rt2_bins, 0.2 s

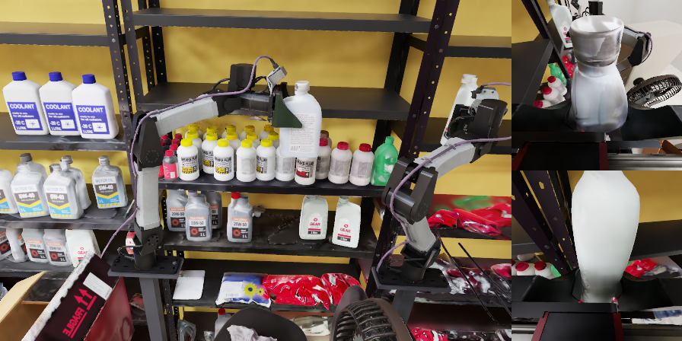R 271 -561 603, 99 -16 4, -16 -99 0, 53. L 181 -47 638, -19 -98 -5, -98 19 -4, 63. Camera -806 45 986, 88 3 -47, 4 -100 2

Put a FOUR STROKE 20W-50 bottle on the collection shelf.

0 129 124 130 128 128 126 195 128 124 129 128 128 125 186
